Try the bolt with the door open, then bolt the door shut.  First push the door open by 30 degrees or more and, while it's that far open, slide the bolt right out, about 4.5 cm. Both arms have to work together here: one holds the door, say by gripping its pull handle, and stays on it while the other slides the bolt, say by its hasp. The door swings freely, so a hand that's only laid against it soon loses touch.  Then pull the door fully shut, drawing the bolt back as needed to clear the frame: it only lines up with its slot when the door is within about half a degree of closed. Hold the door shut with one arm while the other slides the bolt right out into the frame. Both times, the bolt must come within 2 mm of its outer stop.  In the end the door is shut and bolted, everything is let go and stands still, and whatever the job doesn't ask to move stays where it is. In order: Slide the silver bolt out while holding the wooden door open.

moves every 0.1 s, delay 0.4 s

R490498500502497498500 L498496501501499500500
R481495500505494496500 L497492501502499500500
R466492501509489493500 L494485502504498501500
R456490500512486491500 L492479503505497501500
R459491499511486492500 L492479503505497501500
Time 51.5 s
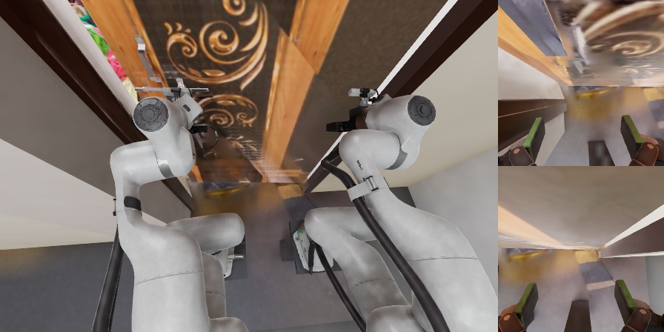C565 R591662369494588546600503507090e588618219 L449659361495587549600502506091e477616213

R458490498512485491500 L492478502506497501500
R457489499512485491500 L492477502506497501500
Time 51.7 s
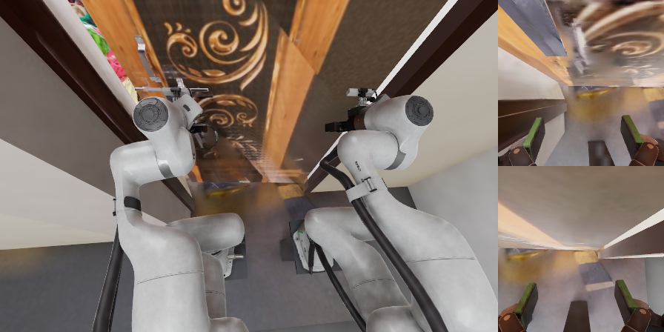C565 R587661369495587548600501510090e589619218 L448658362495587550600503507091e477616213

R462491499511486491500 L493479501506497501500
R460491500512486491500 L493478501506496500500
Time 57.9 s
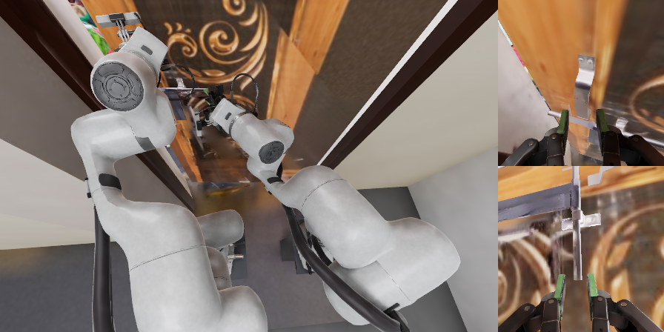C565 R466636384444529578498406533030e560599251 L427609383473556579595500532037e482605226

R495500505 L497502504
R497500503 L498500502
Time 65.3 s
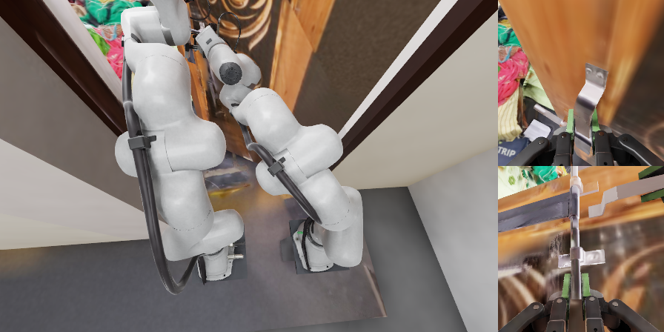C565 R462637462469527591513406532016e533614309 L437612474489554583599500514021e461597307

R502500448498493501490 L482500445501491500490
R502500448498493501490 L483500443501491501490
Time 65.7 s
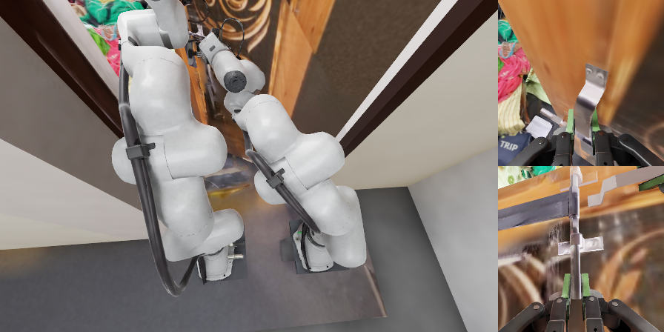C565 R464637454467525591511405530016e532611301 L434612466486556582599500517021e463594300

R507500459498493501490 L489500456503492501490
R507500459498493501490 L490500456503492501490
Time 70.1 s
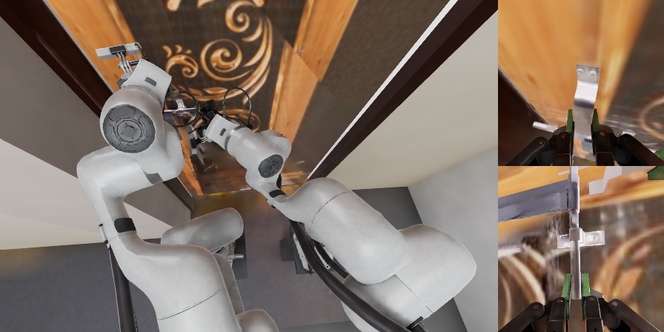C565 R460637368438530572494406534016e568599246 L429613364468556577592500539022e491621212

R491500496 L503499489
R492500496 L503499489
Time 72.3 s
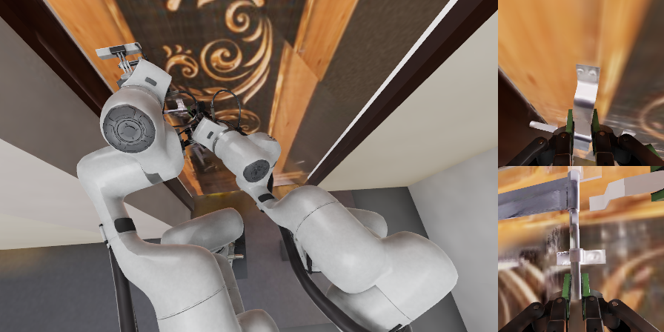C565 R455637367440529575494406532016e562602243 L429613364468556577592500539022e491621212

R503513505497501500500 L503497494
R511521509497502498500 L502498498
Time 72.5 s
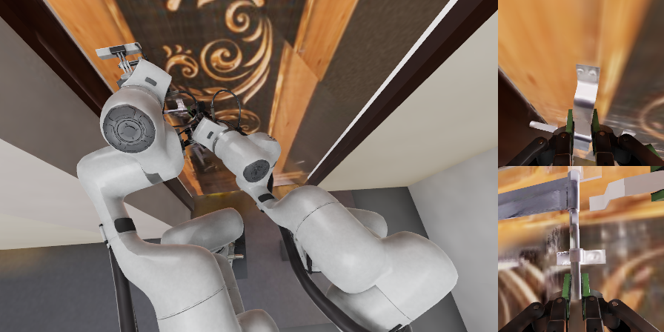C565 R453636367439529574494405532023e562602243 L429613364468556576592500539029e491621212

R512520508497502498500
R510516503 L501499503
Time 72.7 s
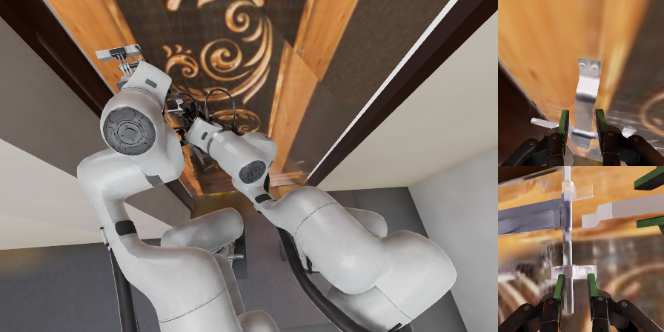C565 R448631364437526573496405531030e562602244 L429613362467556577592500539037e492623211

R508510501 L501499504
R506506499 L501499504
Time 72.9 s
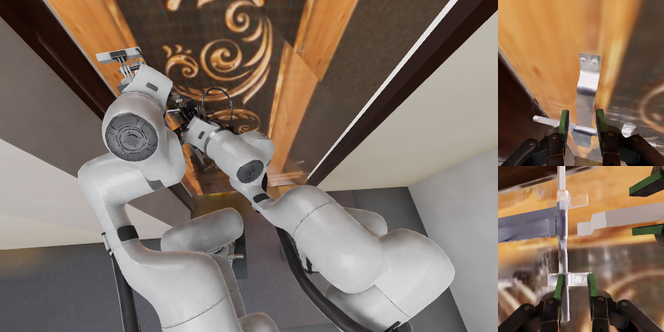C565 R449633365437528573496405532030e561601244 L430612360467554577592501539038e492624210

R504503498 L501499504
R515498495502501498500 L502495504499501499500
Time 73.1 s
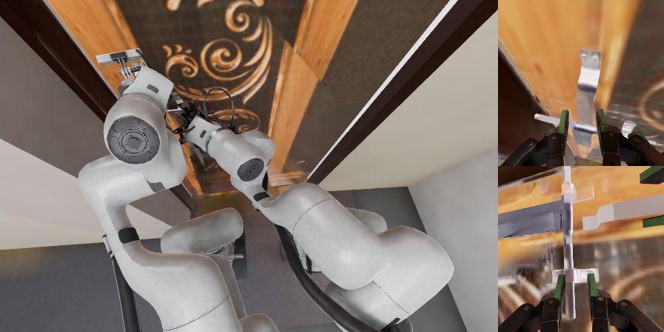C565 R450635366438529573496406534030e561601245 L429613360466554577592500540038e492625209

R527495491503502498500 L503491503498502499500
R532490483503502498540 L505485494499502499540
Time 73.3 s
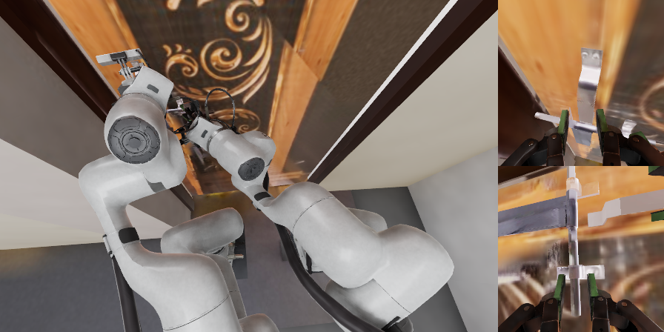C565 R450637367438530573495406535030e561601245 L430613360466554577592500540038e492625209

R532489479503502498540 L507481487499501499540
R528489477503501497540 L508480482499501499540
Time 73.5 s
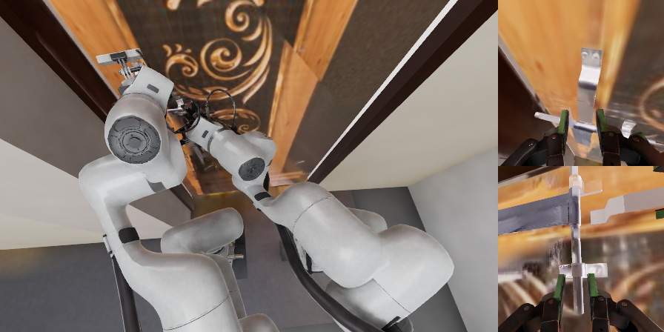C565 R451637367438530573495406535030e562601245 L430613360466554577592500540038e492625209

R524490479503501497540 L508482481499501499540
R518493487503501497538 L507487485500501499530
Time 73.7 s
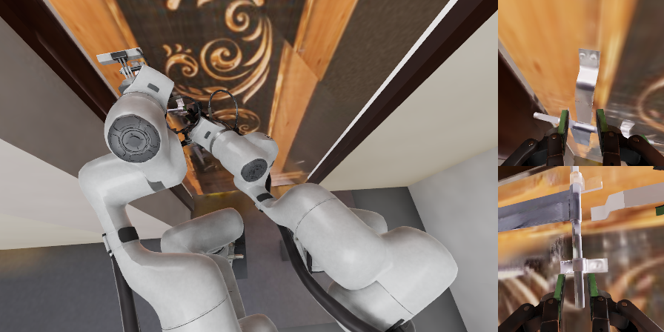C565 R454637365439530573496406535033e565601243 L430612360467555577592500539041e492624209

R516494490502501497529 L507489487500501500520
R514495493502502497519 L506492489500501500510
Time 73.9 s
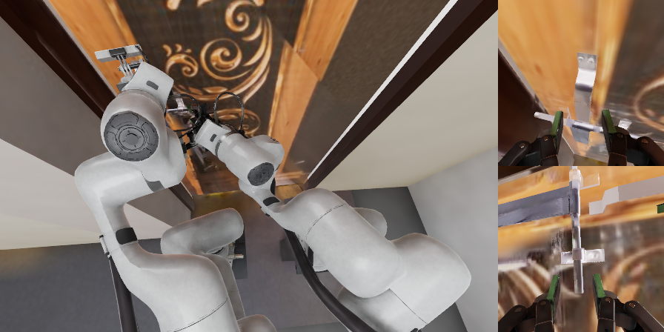C565 R457635362439530573496406535052e569602240 L431609359467555577592500539061e491625209

R514494493502501498509 L507492489
R513494492502501498500 L507492489
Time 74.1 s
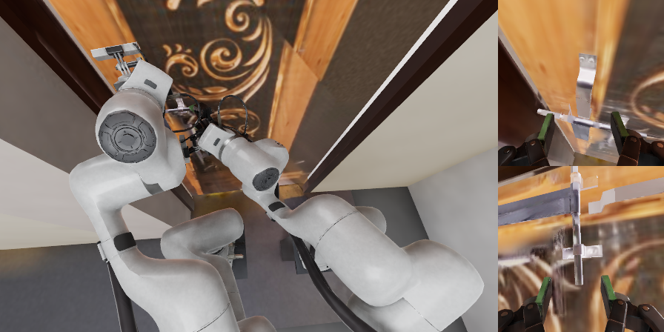C565 R460634359439529573496406534071e573602238 L432607356467556576592500540081e492626208

R513494492502501498500 L507491489
R513495492502501497500 L506491489
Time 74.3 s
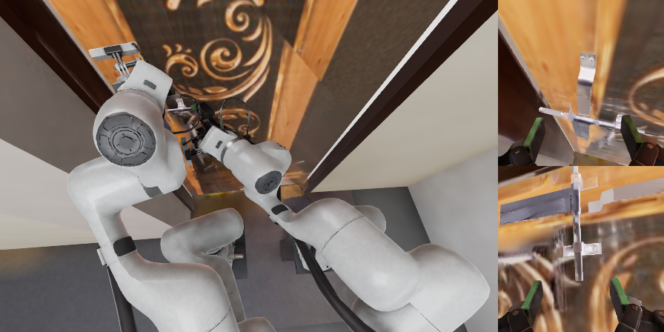C565 R461634358439529574496406534090e575603237 L432606355467555577592500540091e492627207

R513495492502501497500 L506492490
R511496495502501497500 L505494493
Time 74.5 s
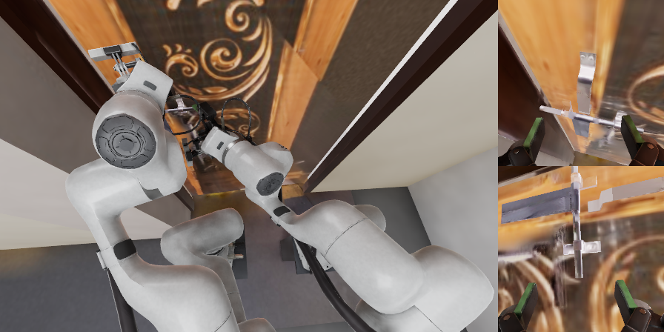C565 R462633357439529574496406534090e576603236 L433605354467555576592500540091e492628207

R509496497502501498500 L505496495
R507497499502501498500 L504497497
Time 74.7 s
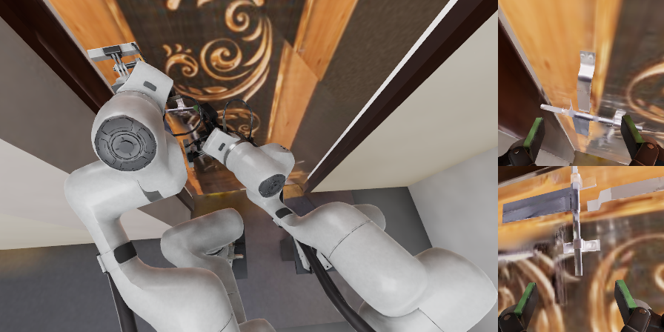C565 R463633356439529574496406534090e578604235 L433604352467555576592500540091e492629206

R507497500 L504497497
R506497500 L504497497
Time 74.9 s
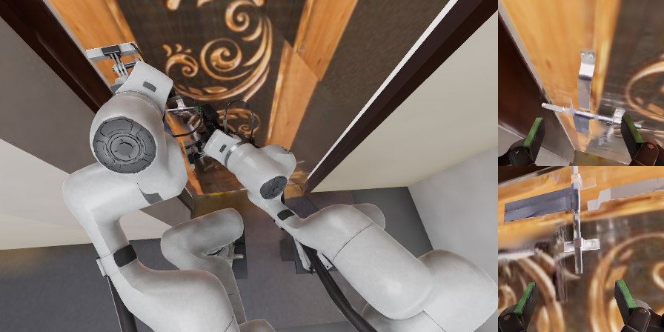C565 R463633355439529574496406534090e579604235 L433604351467555577592500540091e492629206

R506497500 L504497497
R505497500 L504497498
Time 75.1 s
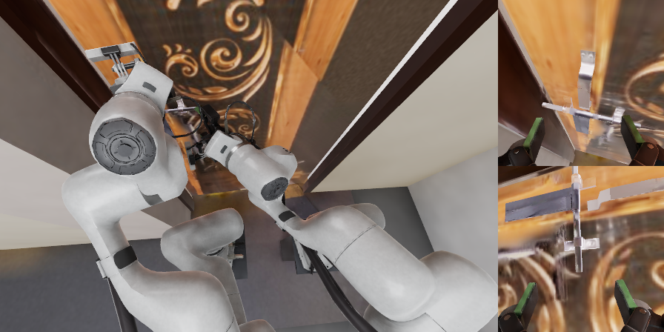C565 R464632354439529574496406533090e580604234 L434603351467555577592500540091e492630206

R504498499 L503498499
R502499499
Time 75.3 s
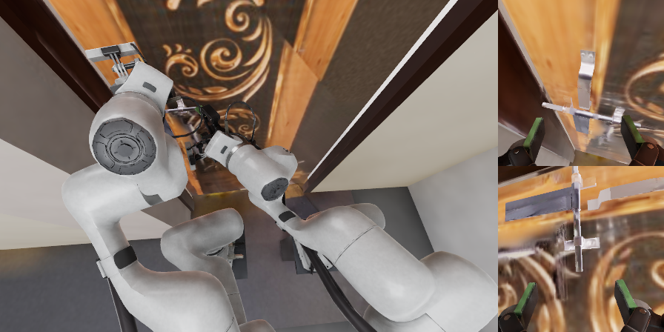C565 R464632354439529574496406533090e580604234 L434603351467555576592500540091e492630206

hold
hold
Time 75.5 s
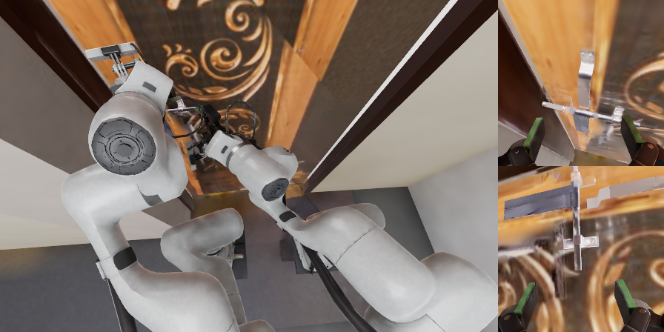C565 R465632355440529575495406533090e581605234 L434603351467555576592500540091e492630206

hold
hold
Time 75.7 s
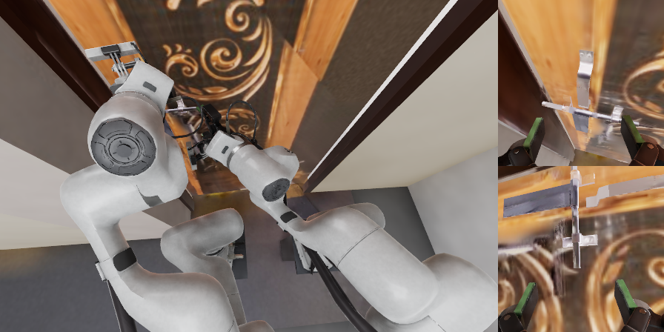C565 R465632354440529575495405532090e581605233 L434603351467555576592500539091e492630206

hold
hold
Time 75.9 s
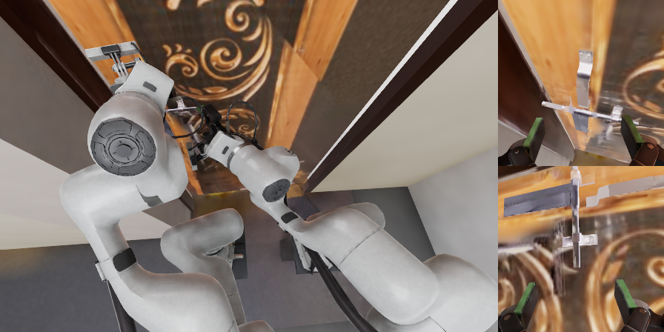C565 R465632354440529575494405532090e581605233 L434603351467556577592500539091e492630206

hold
hold
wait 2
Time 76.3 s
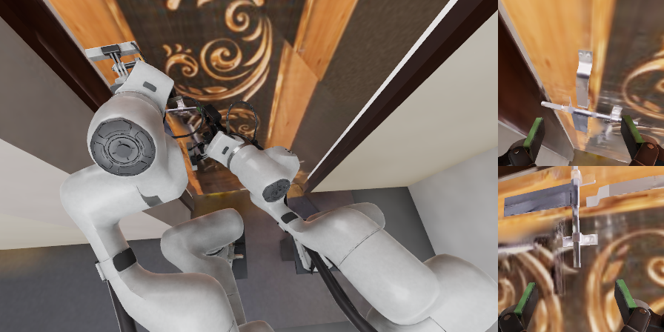C565 R465632354440529575494405532090e581605233 L435603351468556577592500539091e492630206

hold
hold
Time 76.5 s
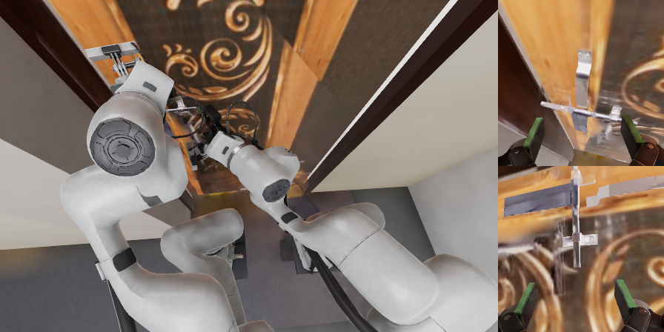C565 R465632354440529575494405532090e581605233 L435603351468556577592500539091e492630206

hold
hold
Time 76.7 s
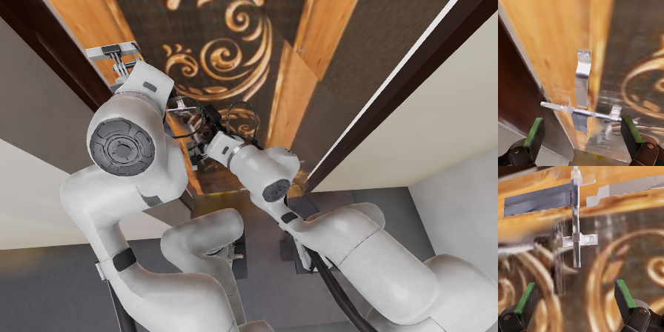C565 R465632354440529575494405532090e581605233 L435603351468556577592500539091e492630206

done
